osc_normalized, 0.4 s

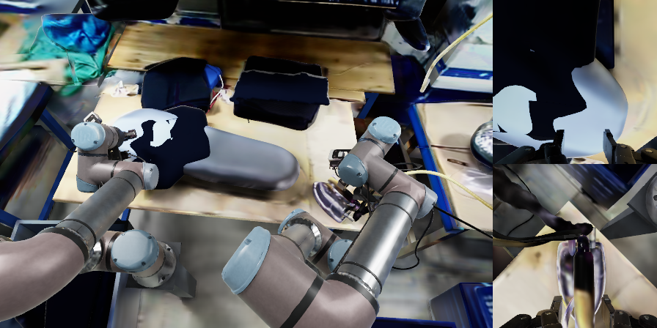R 276 -357 169, 1 -1 -100, -67 74 -1, 46. L 414 463 179, 57 13 -81, -31 95 -7, 46. Camera -182 -9 1041, 51 1 -86, 5 -100 2

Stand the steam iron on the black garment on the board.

[0.007, 0.000, 0.005, -0.007, -0.006, -0.002, -0.05, 0.000, 0.000, 0.000, 0.000, 0.000, 0.000, -0.05]
